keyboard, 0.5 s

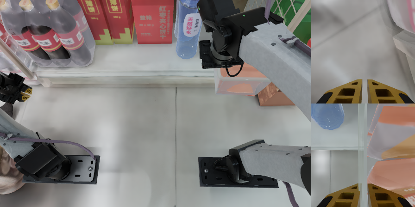R 156 501 373, 15 88 45, 99 -14 -4, 5. L -503 708 383, 13 97 21, 47 -25 85, 4. Camera 783, -3 90 43, 100 3 0

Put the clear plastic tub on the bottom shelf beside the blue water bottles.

R> d1 f22 w48 x5 L> x1
